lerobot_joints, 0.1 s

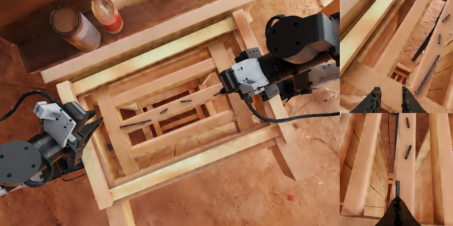R joints 76 70 87 -64 -13 -16, 37 -128 318, -5 70 -71, 99 11 3, 3. L joints -84 63 84 -63 -14 -20, 69 161 333, 31 -70 -65, -87 -48 10, 23. Camera 0 3 811, 6 0 -100, -32 -95 -2
{"right_j1.pos": 76.1, "right_j2.pos": 70.0, "right_j3.pos": 87.5, "right_j4.pos": -63.6, "right_j5.pos": -12.8, "right_j6.pos": -16.3, "right_grip.pos": 3, "left_j1.pos": -84.5, "left_j2.pos": 62.6, "left_j3.pos": 83.7, "left_j4.pos": -62.8, "left_j5.pos": -13.9, "left_j6.pos": -20.3, "left_grip.pos": 24}

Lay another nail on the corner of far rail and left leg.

{"right_j1.pos": 76.2, "right_j2.pos": 68.5, "right_j3.pos": 87.5, "right_j4.pos": -63.7, "right_j5.pos": -13.0, "right_j6.pos": -16.1, "right_grip.pos": 0, "left_j1.pos": -83.1, "left_j2.pos": 61.1, "left_j3.pos": 81.5, "left_j4.pos": -54.2, "left_j5.pos": -0.5, "left_j6.pos": -6.8, "left_grip.pos": 23}
